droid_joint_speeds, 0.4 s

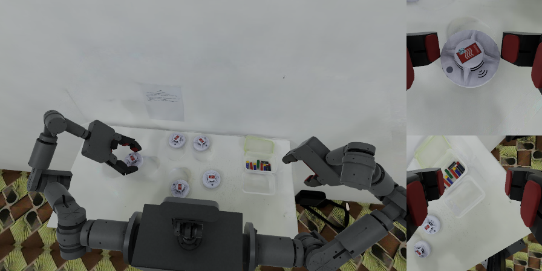R joints 33 42 40 -108 -57 -133 -60, 346 -423 286, 30 0 -95, -65 -73 -21, 106. L joints -136 -43 109 -98 -93 105 46, 418 347 85, 4 -57 -82, -100 -6 0, 74. Camera -135 -40 1271, 53 4 -85, 9 -100 1

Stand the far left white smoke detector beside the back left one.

[0.00, 0.00, 0.00, 0.00, 0.00, 0.00, 0.00, 0.00, -0.01, -0.07, 0.04, 0.03, 0.11, -0.04, -0.12, 0.41]
